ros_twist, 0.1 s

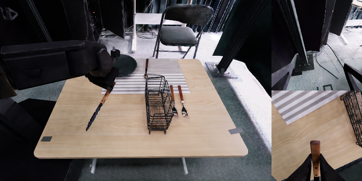R 44 -554 149, 16 -11 -98, -33 -94 5, 15. L 554 223 186, 94 -1 -35, -1 -100 2, 99. Base. Camera -303 -690 534, 67 7 -74, 12 -99 2

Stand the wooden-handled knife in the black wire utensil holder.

right_twist: {linear: {x: 0.056, y: -0.121, z: 0.191}, angular: {x: -0.27, y: -0.58, z: -0.33}}
right_gripper: {position: 0.000}
left_twist: {linear: {x: 0.000, y: 0.000, z: 0.000}, angular: {x: 0.00, y: 0.00, z: 0.00}}
left_gripper: {position: 0.099}
cmd_vel: {linear: {x: 0.000, y: 0.000}, angular: {z: 0.00}}
